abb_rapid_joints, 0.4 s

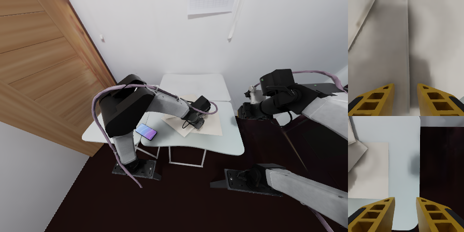R joints 6 64 52 -52 3 6, 261 -253 161, 45 0 -89, 1 -100 1, 26. L joints -50 109 62 -16 -5 -11, 285 -42 28, 37 -29 -89, -62 -79 0, 27. Camera -60 31 554, 59 12 -80, 12 -99 -6
T_ROB_R: MoveAbsJ [6.4,63.6,52.1,-52.1,3.5,5.6], vmax, fine, tool0;
T_ROB_R: g_MoveTo 26.1;
T_ROB_L: MoveAbsJ [-50.3,108.9,62.2,-16.5,-5.1,-10.8], vmax, fine, tool0;
T_ROB_L: g_MoveTo 26.7;

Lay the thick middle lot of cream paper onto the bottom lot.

T_ROB_R: MoveAbsJ [6.4,63.5,52.1,-52.1,3.5,5.6], vmax, fine, tool0;
T_ROB_R: g_MoveTo 25.9;
T_ROB_L: MoveAbsJ [-50.3,109.4,62.2,-16.5,-5.2,-10.8], vmax, fine, tool0;
T_ROB_L: g_MoveTo 26.2;
